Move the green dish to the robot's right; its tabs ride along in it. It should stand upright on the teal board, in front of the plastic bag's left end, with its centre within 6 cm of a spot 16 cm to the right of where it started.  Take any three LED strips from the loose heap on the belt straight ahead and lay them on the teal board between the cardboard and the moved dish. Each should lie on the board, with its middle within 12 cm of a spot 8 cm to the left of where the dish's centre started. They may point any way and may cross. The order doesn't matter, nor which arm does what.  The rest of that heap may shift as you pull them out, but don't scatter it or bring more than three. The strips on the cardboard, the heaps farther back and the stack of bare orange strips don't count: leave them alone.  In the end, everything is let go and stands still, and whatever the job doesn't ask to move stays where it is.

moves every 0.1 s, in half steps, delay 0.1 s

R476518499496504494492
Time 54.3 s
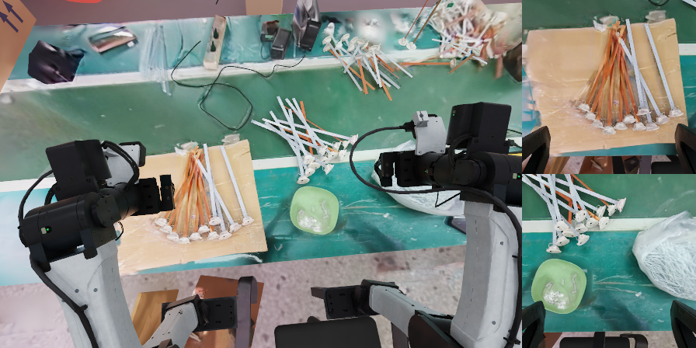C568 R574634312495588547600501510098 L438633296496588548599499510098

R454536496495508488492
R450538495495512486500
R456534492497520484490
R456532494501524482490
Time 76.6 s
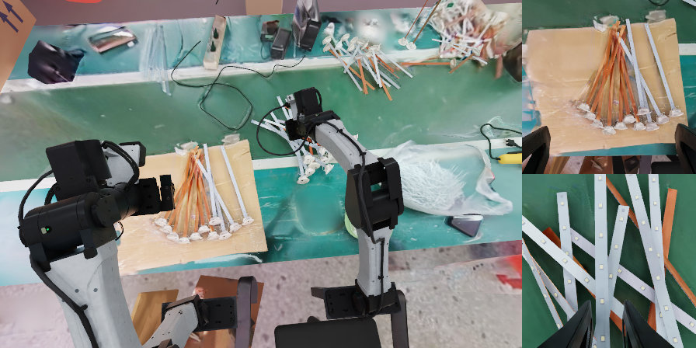C568 R526699376485586549594498533025 L438633296496588548599499510098

R492512500
R494516498
R494518498
R494516496
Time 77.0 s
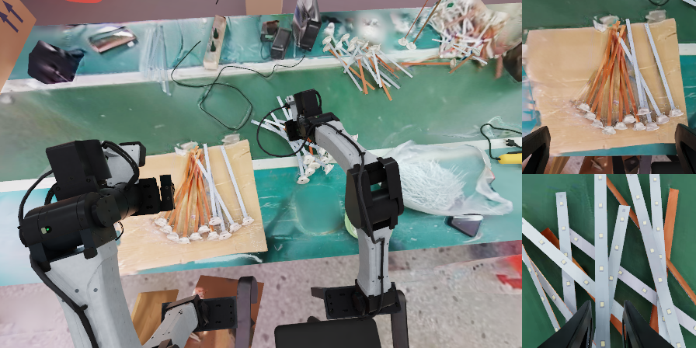C568 R526700376485585551594498533025 L438633296496588548599499510098

R494512496
R494510496
R494510496
R494508498
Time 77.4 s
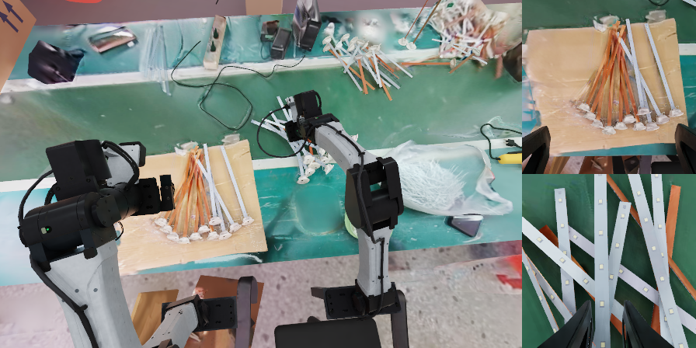C568 R526701376485585550594498533025 L438633296496588548599499510098

R494508498
R492508498
R494508498
R494508498
R494508498
R494508498
R494508498
R494506498
R496506498
R496506498
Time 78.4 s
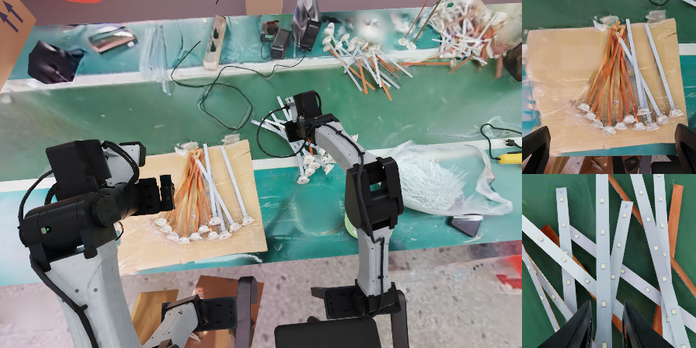C568 R525701376484585550594498533025 L438633296496588548599499510098

R496506498
R496506498
R496506498
R496506498
R498504500
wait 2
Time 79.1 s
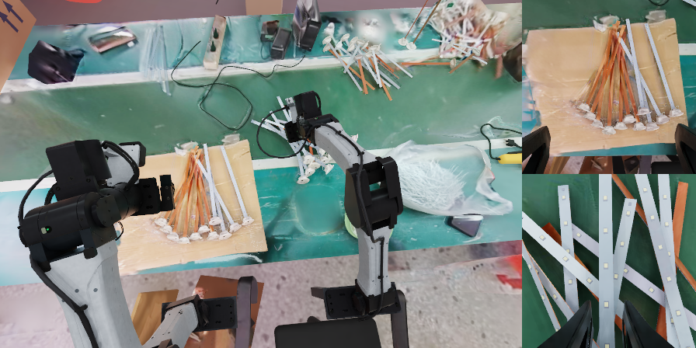C568 R525702376483585549594499534025 L438633296496588548599499510098

hold
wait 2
R500496502500500500495
R500498502500500500495
R500496502500500500490
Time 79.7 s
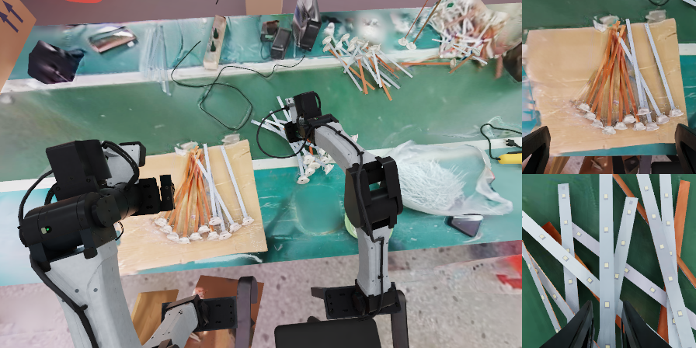C568 R525702376483585549594499534022 L438633296496588548599499510098

R500496502500500500490
R500496502502500500491
R500496502502500500493
R500496502500500500495
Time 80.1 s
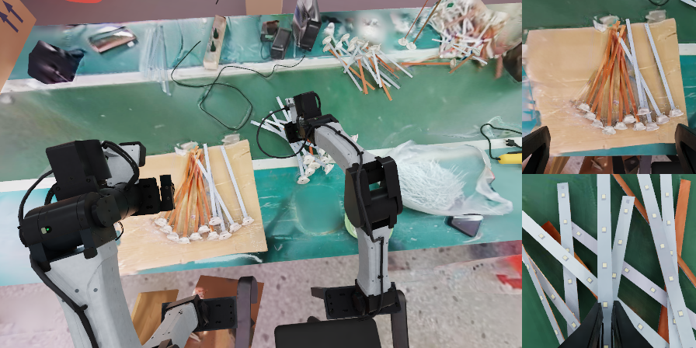C568 R525702376483585549594499534009 L438633296496588548599499510098

R500496500500500500495
R500496502500500500495
R500496502500500500495
R500472504506500502505
R498448506510500503500
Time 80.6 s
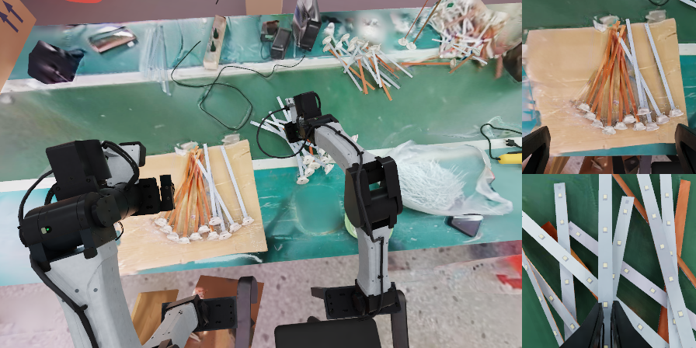C568 R525702376483585549594499534009 L438633296496588548599499510098

R498420506516500505500
R498392508522500507500
R494364492520494507500
R491344476518488505500
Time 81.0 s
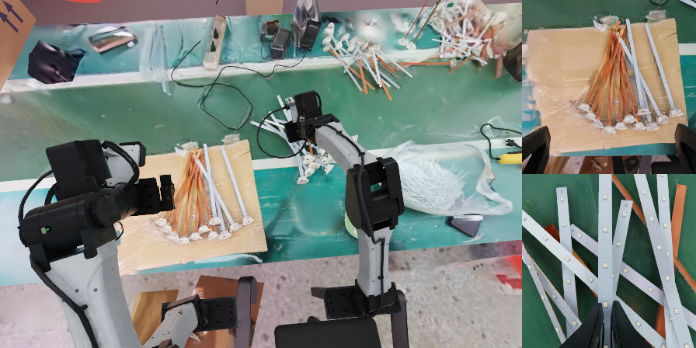C568 R525699376482584551594500534009 L438633296496588548599499510098

R489350443506480500500
R482360423498470498500
R480374429498468498500
R473378443504468500500
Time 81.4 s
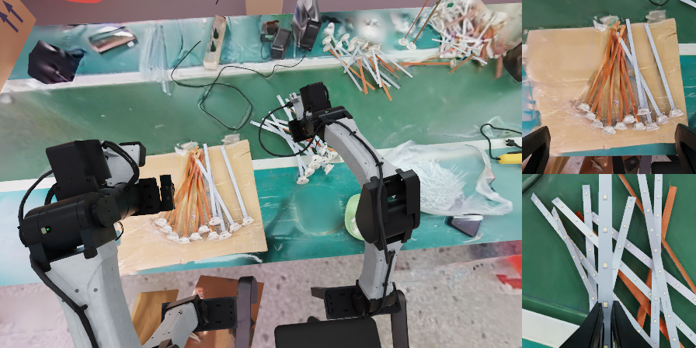C568 R526685365480588543592501540009 L438633296496588548599499510098

R472396469512476503500
R475416487514484503500
R480430497514490503500
R486440497514492503500
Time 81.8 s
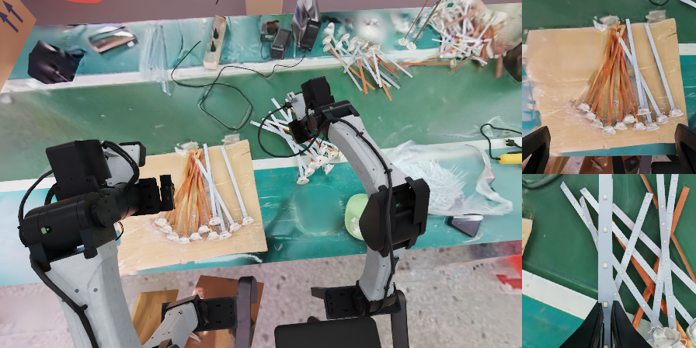C568 R525679360477589538588502548009 L438633296496588548599499510098

R486442497514492503500
R486442497514494503500
R486444497514494503500
R486444497512494503500
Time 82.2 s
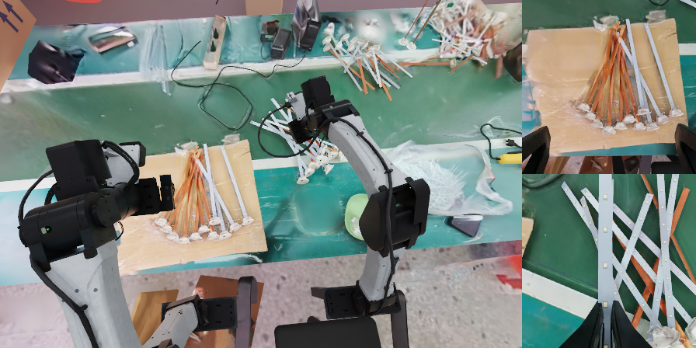C568 R525678360477589538587502549009 L438633296496588548599499510098

R486444497512494503500
R486442497514494503500
R486442497514494503500
R486442497514494503500
R486444497512494503500
R486444497512494503500
R486444497514494503500
R486442497514494503500
R486442497512494503500
R486444497512494503500
R486442497514494503500
R486442499514494503500
R486444497514494503500
R486444497514494503500
R486444497514494503500
R486444497512494503500
R486444497514494503500
R488448499512496503500
R490452499510496503500
R492456500510496503500
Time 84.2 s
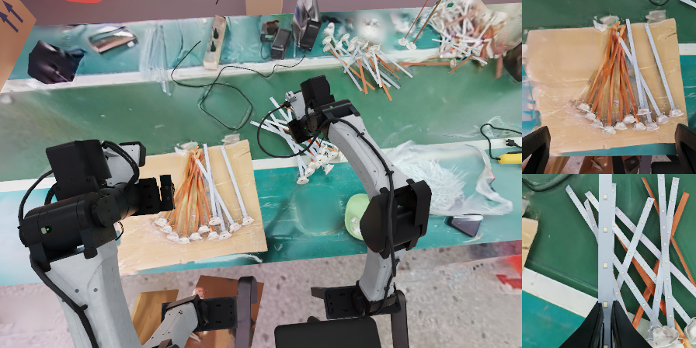C568 R524677360476589539587501550009 L438633296496588548599499510098

R492456502510496503500
R492458500510496503500
R492456500510496503500
R487468471510496503500
R485478445510496503500
R487482443506498502500
R489492437
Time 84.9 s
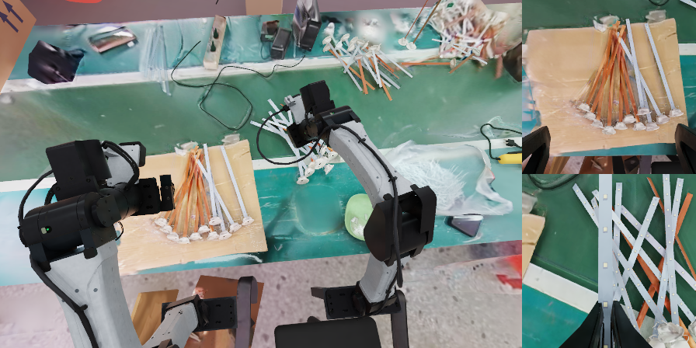C568 R522676355475588541586501552009 L438633296496588548599499510098

R493504434
R494514418
R492512416
R494510418
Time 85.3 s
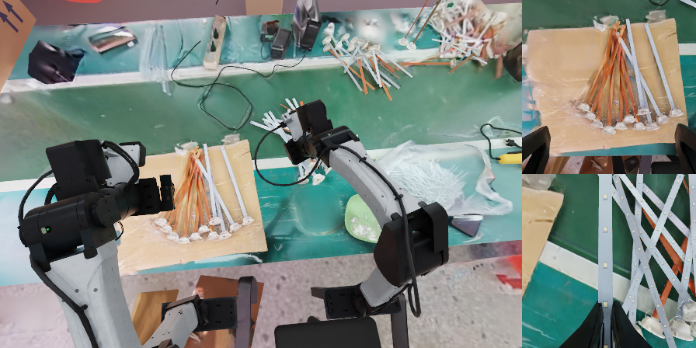C568 R521679345473588540585501553009 L438633296496588548599499510098

R494512418504504500500
R496514418504506498500
R496518418502506498500
R498518422502506498500
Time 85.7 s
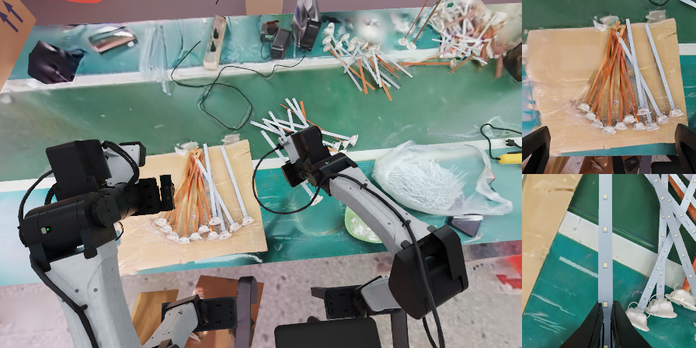C568 R518683329473587540584501554009 L438633296496588548599499510098

R500518424504508500500
R500520422504508500500
R498520422502508500500
R500532428502508498500
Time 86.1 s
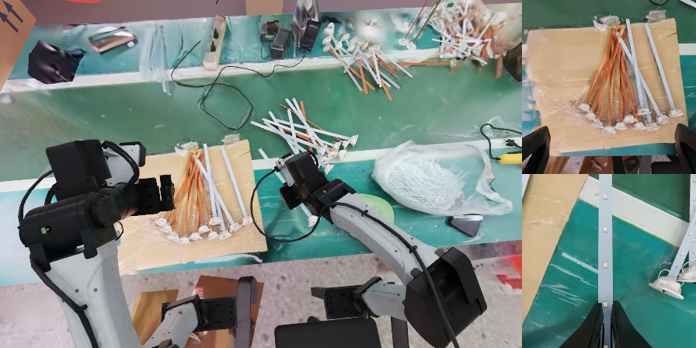C568 R517688315473587540584501555009 L438633296496588548599499510098

R501542436504508498500
R505540450502510498500
R508542468502510498500
R507538486504510500500
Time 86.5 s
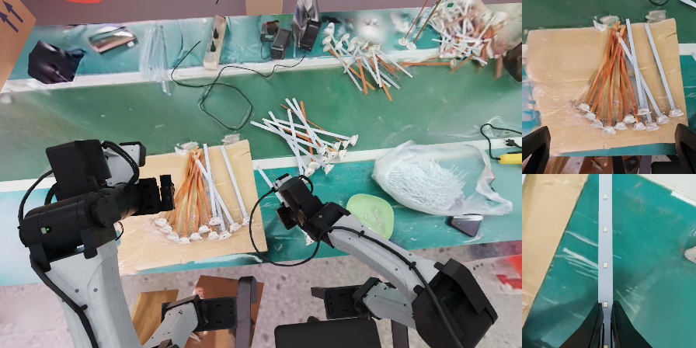C568 R515695305473588540584501555009 L438633296496588548599499510098

R509540488504508498500
R511538489500506496500
R510536491498504494500
R510534495498504494500
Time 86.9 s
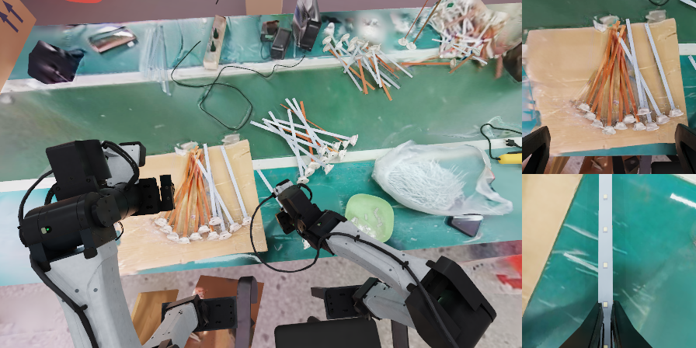C568 R515700303472586542585501553009 L438633296496588548599499510098

R510532497500504496500
R510530495500504496500
R510530495498504494500
R510530495498504494500
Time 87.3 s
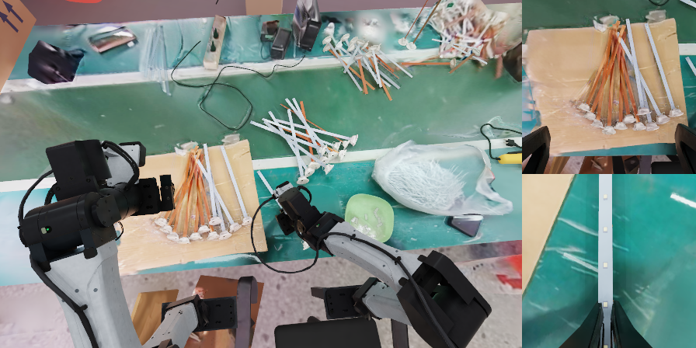C568 R515703303472586543585501553009 L438633296496588548599499510098

R508528496498504494500
R510522495498504496500
R508516494
R508512494
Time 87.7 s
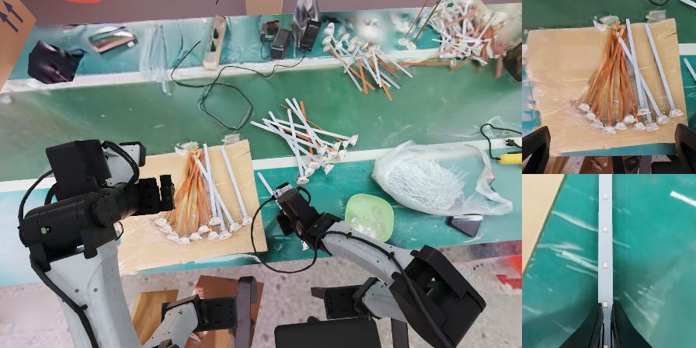C568 R515706303472586542585501553009 L438633296496588548599499510098

R508510496
R508510494
R508510494
R508510496
R508510496
R508510496
R508510494
R508510494
R508510496
R508510496
R508510496
R508510496
R508510496
R508510496
R508510496
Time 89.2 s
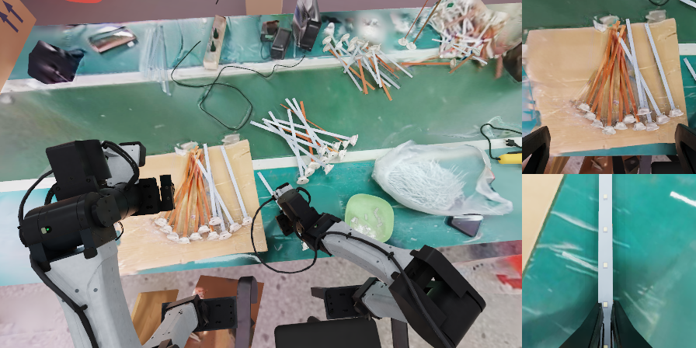C568 R515706303472586543585501553009 L438633296496588548599499510098

R508508496
R508508496
R508508496
R508508496
R508508496
R506508496
R506506496
R506506496
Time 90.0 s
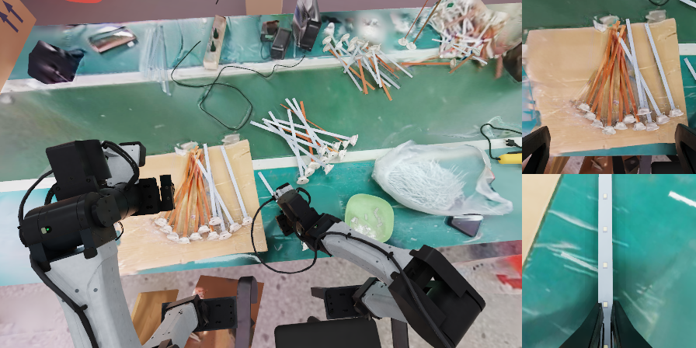C568 R516706303473586543585500552009 L438633296496588548599499510098

R506506496
R506506496498500496515
R506506496498500496515
R502502498500500498510
R498504494
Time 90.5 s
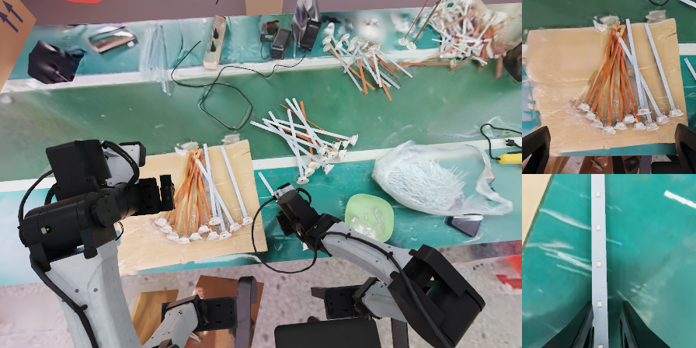C568 R517706304475586544586499551022 L438633296496588548599499510098

R496504492
R496504492
R492474500504496506500
R488446507509494510500
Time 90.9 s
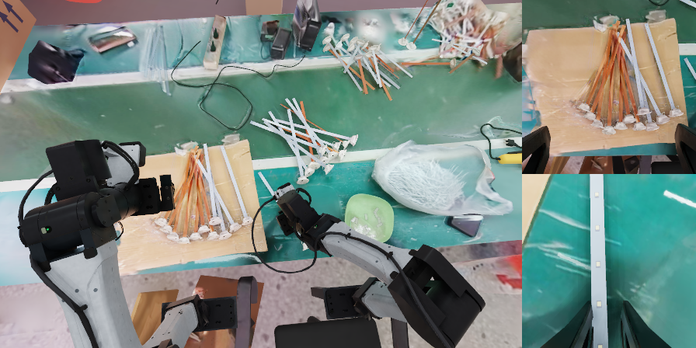C568 R517706304476586544586499550023 L438633296496588548599499510098

R495404524506488508500
R496364544502482504500
R492366578504478506500
R485384597507474510500
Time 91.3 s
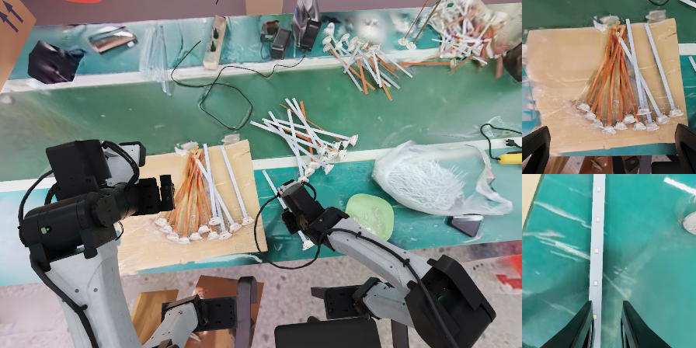C568 R521698305479590539586498551023 L438633296496588548599499510098

R497420592504472506500
R495452562500474504500
R497462564502472504500
R500462572502474504500
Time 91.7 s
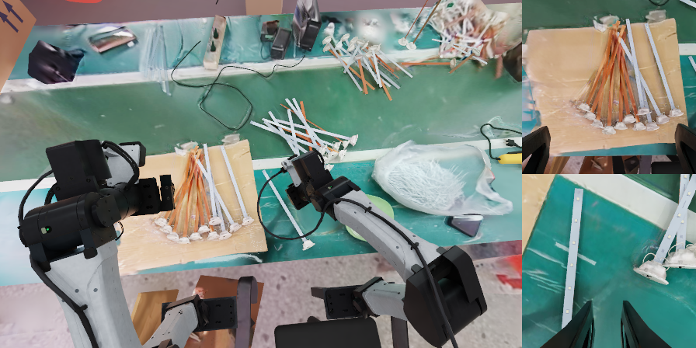C568 R523690317478591536583498556023 L438633296496588548599499510098

R507462590502474504500
R500462572504476504500
R500462574504476504500
R504462578502476504500
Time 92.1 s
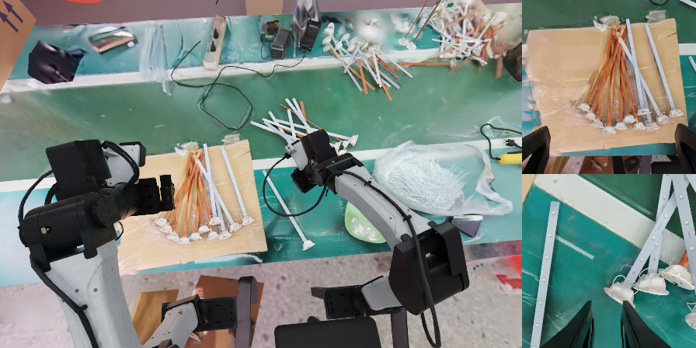C568 R527690328479593530579499561023 L438633296496588548599499510098

R511462595502476504500
R506466576504478504500
R506470576506476504500
R506474574504478504500
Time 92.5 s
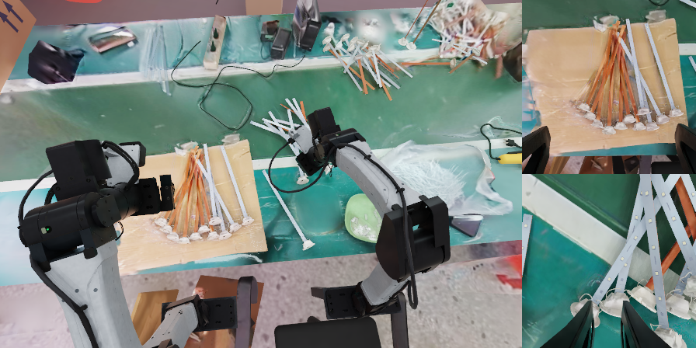C568 R531689339480595524576500565023 L438633296496588548599499510098

R508478579506478506500
R508482571506480506500
R499476550506482506500
R494482536508486506500
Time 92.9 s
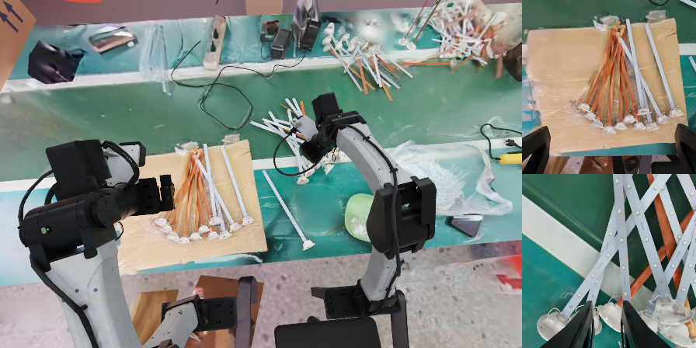C568 R534691347480596520572501569023 L438633296496588548599499510098

R491490528508488508500
R493494526508490508500
R493496526508492508500
R493494526510492508500
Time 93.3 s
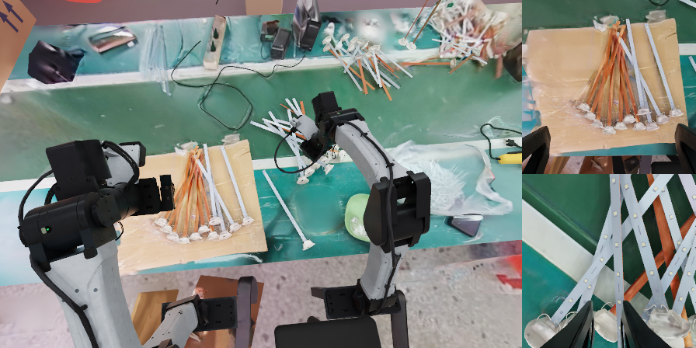C568 R535693350480596518570501572023 L438633296496588548599499510098

R493494524508492508500
R495498520506492508500
R495504518506492508500
R493496518506492508500
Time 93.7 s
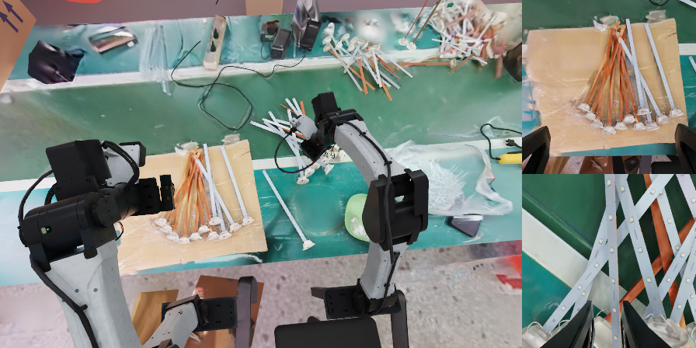C568 R535695351480596519569500572023 L438633296496588548599499510098

R493492512504492508500
R494492508504494508500
R494490510504494508500
R494488510504494508500
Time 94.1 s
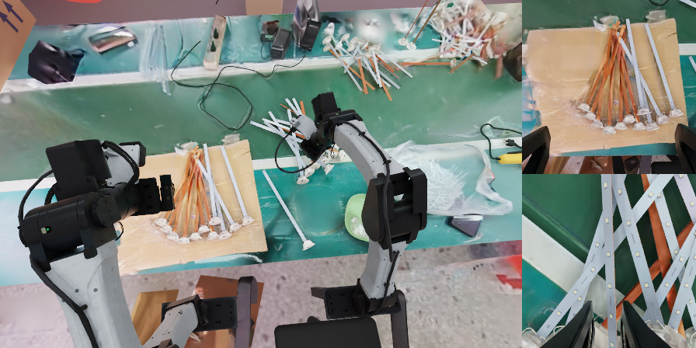C568 R535696352480596520569500573023 L438633296496588548599499510098

R494488510504494508500
R494488510504494508500
R494488510504494508500
R494488510504494508500
R494488510504494506500
R494488510504496504500
R496488508504498504500
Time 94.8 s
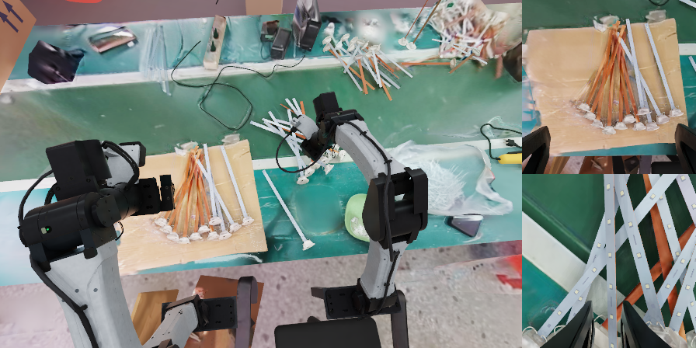C568 R534696352477596519568501574023 L438633296496588548599499510098

R495488510
R497488510
R497488510
R497488510
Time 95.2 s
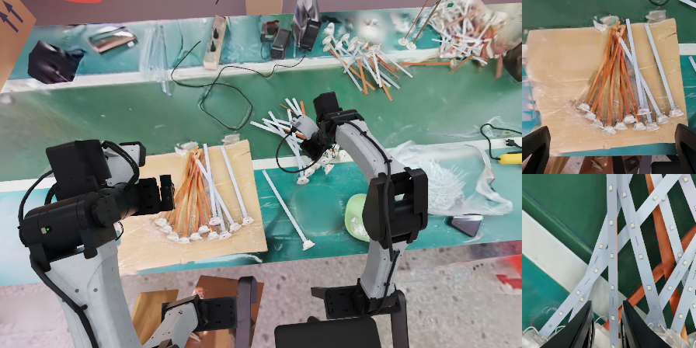C568 R534696352476595519567502574023 L438633296496588548599499510098

R497488510
R497488510
R497488510
R498490508
R498494506
R500496502
R500496502
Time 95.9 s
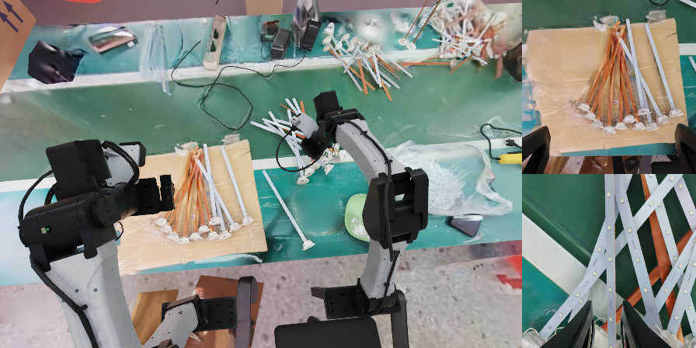C568 R534695353476595520567502574023 L438633296496588548599499510098

R500496502
R500496502
R500496502
R502508502
R502518502
R504526498
R505530488
R505536482492500498500
